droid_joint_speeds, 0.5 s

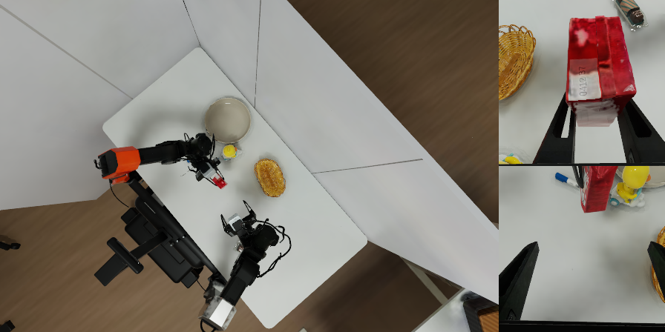R joints 18 104 -95 48 50 -48, 307 -112 225, 12 84 -54, 99 -15 -1, 88. L joints -30 116 -88 16 -54 36, 331 11 176, 1 -90 -43, -100 -2 1, 30. Camera 417 -72 1130, 4 5 -100, 76 -65 0

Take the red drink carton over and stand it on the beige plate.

[0.00, 0.00, 0.00, 0.00, 0.00, 0.00, 0.00, 0.42, -0.02, -0.20, 0.14, 0.11, -0.13, 0.79]
